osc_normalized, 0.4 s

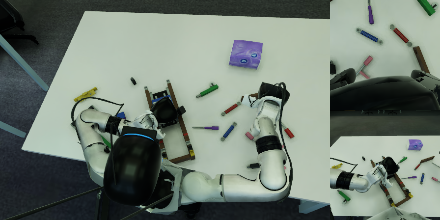R 314 -291 142, 1 29 -96, 100 -2 0, 88, tips -35 33 128, -37 134 123, -56 44 53. L 277 23 61, 25 11 -96, 43 -90 1, 86, tips 33 33 121, 36 134 123, 53 40 49. Camera -98 -164 902, 42 21 -88, 20 -97 -14

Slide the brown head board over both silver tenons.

[0.000, 0.000, 0.000, 0.000, 0.000, 0.000, -0.95, 0.000, 0.000, 0.000, 0.000, 0.000, 0.000, 0.000, 0.000, 0.000, 0.003, 0.001, 0.006, 0.002, -0.001, -0.003, -0.94, 0.002, -0.006, -0.002, 0.001, 0.006, -0.001, 0.000, 0.000, 0.000]
